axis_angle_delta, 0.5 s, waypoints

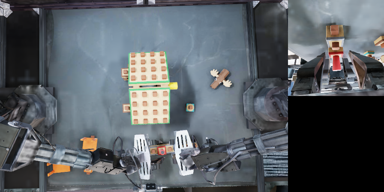R -161 -84 26, -1 21 -98, 100 8 0, 31. L -163 -38 49, 6 -58 -81, 99 10 0, 53. Camera -8 15 856, 7 1 -100, -3 -100 -1

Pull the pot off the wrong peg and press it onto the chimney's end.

right rotation: -0.45 -0.20 -0.87 0.8; gripper: 0.0
left position: -0.2 -0.1 0.0; rotation: -0.15 0.68 0.72 0.1; gripper: 0.0
